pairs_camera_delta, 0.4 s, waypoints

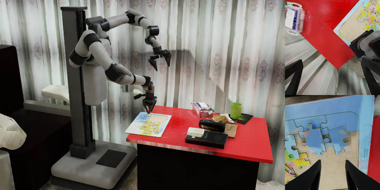R 48 106 1991, 1 94 35, 41 -32 85, 36. L 129 -178 1916, 29 93 21, -87 35 -34, 89. Camera 830, 0 -94 -34

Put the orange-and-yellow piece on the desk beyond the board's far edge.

R: position x=-3 y=+20 z=-63 rotation rx=-1.0 ry=+30.6 rz=+12.0 grip=-1
